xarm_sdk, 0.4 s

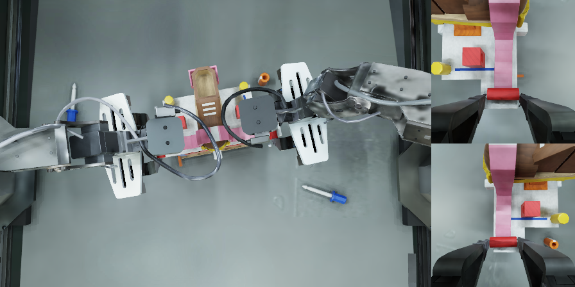R 95 -103 123, -10 35 -93, 98 19 -3, 38. L 59 110 119, 6 -35 -93, -98 -17 0, 39. Camera 24 -4 714, 7 0 -100, 0 -100 -1
right.set_servo_cartesian([95.0, -102.7, 122.5, -177.9, -21.2, 100.0])
right.set_gripper_position(516)
left.set_servo_cartesian([59.0, 109.8, 119.4, 179.9, -21.1, -80.0])
left.set_gripper_position(526)

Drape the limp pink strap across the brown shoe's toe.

right.set_servo_cartesian([99.7, -87.1, 118.5, -178.6, -21.6, 99.7])
right.set_gripper_position(332)
left.set_servo_cartesian([63.5, 92.2, 113.1, 180.4, -21.8, -80.0])
left.set_gripper_position(337)
